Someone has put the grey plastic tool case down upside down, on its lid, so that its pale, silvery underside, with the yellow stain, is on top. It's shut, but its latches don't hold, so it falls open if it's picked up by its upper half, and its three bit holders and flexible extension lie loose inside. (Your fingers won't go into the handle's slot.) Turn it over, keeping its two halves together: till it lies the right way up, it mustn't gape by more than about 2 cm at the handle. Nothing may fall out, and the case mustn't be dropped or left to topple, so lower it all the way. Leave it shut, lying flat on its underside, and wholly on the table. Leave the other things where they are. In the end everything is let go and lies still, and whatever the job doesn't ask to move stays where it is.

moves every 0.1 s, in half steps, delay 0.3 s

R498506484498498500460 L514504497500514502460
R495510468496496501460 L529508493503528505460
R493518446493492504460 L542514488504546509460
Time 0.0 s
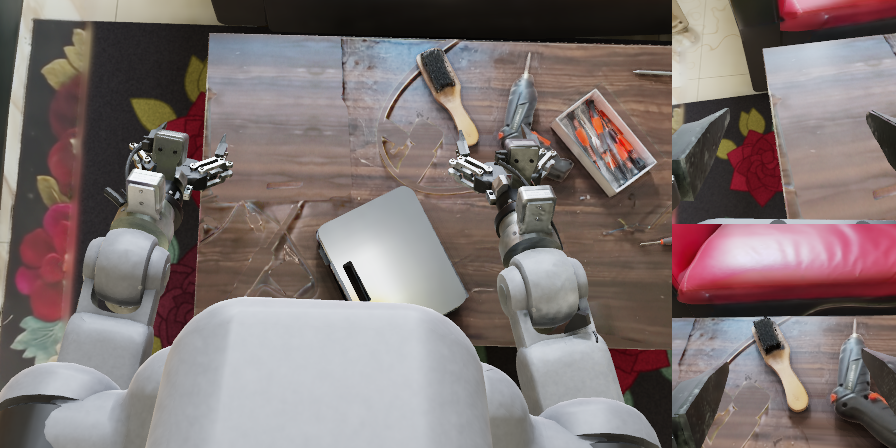C580 R557793338492556582600499510089e582739187 L449801338514564576598502480088e423741192

R492520432493490504460 L556520485505558511460e394474548
R494526423490490502460 L556522485505562513460
R491528418491490504464e540446460 L563526481505566513466
R491526418491490504480e541444464 L562524483505566513482
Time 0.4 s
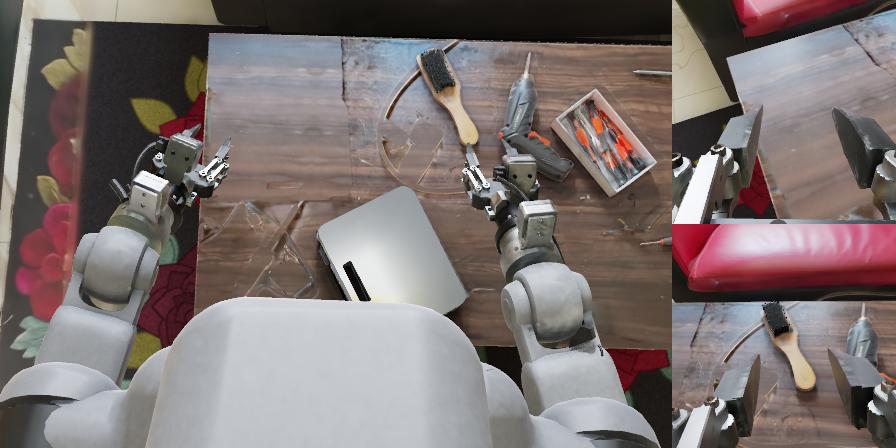C580 R555795330488558580599501514042e584735182 L457803337531562572589507455041e411738196

R490530414488488503494 L560526484506566515500
R488528416489488505500 L562524485508566515500
R493528417491488504500 L562524485507566513500
R491528418490488502500 L560522486505566513500
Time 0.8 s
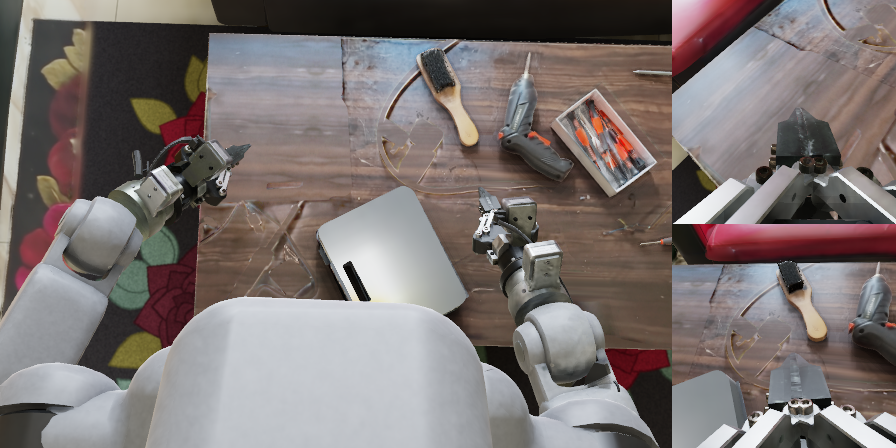C580 R553801315480563575598505521000e591725174 L470807333556564553557516419000e394734212

R492530416488490503500 L557522489505566513500
R493528417489490505500 L559520490507566513500
R492530416489488505500 L561522490507564513500
R492530416488488503500 L563522489507564513500
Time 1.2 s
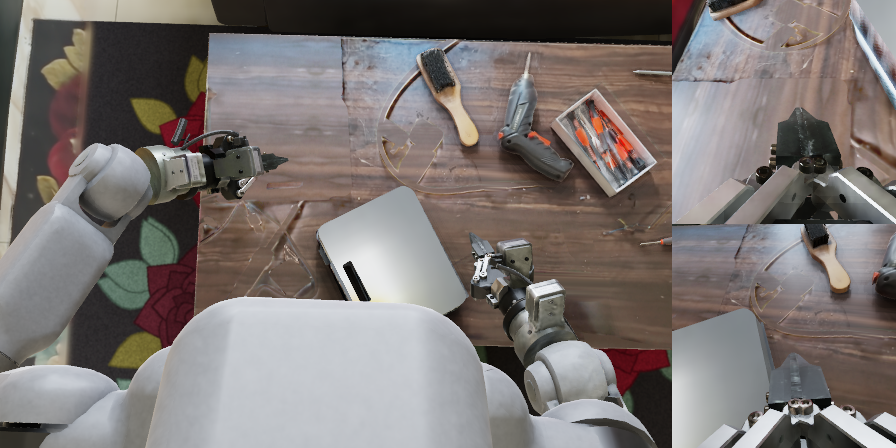C580 R550806297471567568595511529000e596714168 L486811328570568519503525403000e392736236

R492530416488490503500 L563522489505566513500
R493528417490488502500 L563522489505566513500
R492530416490488502500 L561522490507566513500
R491528420491490504500 L553522489505560511500
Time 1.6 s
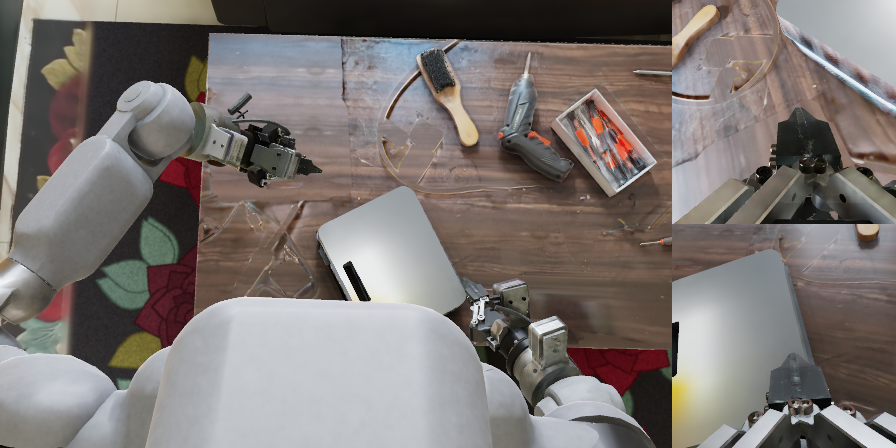C580 R548811282465571561592516535000e599706165 L498815325567574492460527412000e400738256

R490526424491490504500 L549520490505554511500e574472602
R494520442492492502500 L534518494505542511500e553464586
R496516456494494501500 L522514497504532509500
R496508476 L508510498501516504500
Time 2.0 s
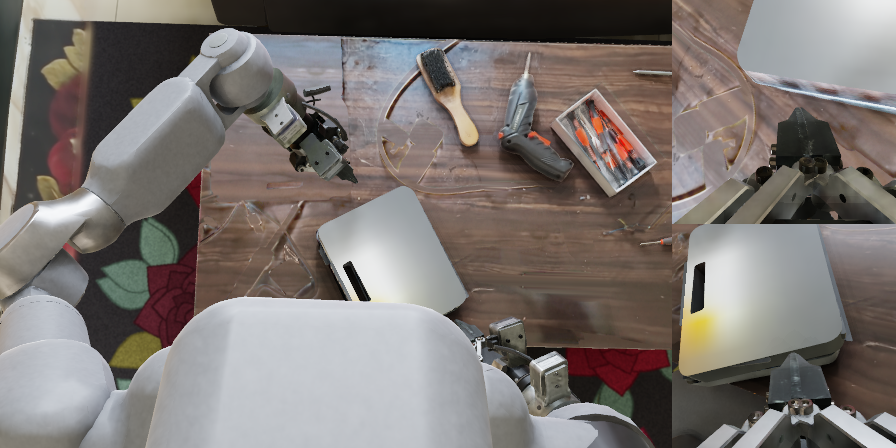C580 R546816267458573554589521541000e602700164 L511819322552579467423526442000e416738277

R500504490 L500506500e505492513
L494504499e496492507
L494502501
hold
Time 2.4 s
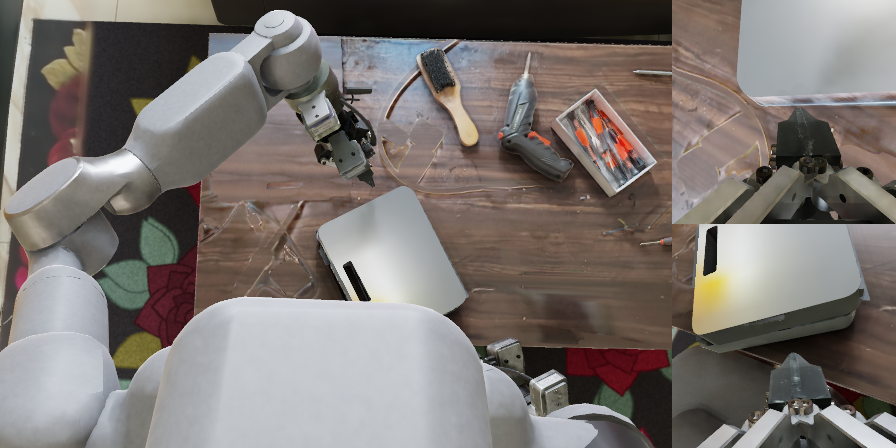C580 R545819260456574551587523543000e603697163 L516820321542582460413524458000e425734288

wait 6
R501528512 L507528503
R502554524 L512556507496500501500
R502544526 L509546502e533488527
R500538527 L505542503497500503500e527482528
